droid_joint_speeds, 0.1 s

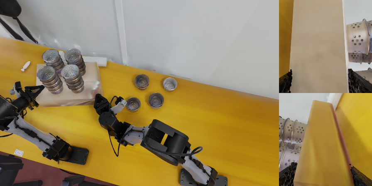R joints 73 131 70 46 33 89, 261 208 89, 77 60 -21, -6 -26 -96, 58. L joints 68 113 58 -52 71 24, 252 499 84, 84 -46 -30, 21 -24 95, 59. Camera -66 -42 946, 42 8 -91, 19 -98 0

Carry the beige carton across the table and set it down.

[0.01, 0.00, -0.01, 0.06, 0.03, -0.04, 0.52, 0.01, 0.00, 0.01, -0.04, 0.00, 0.04, 0.49]
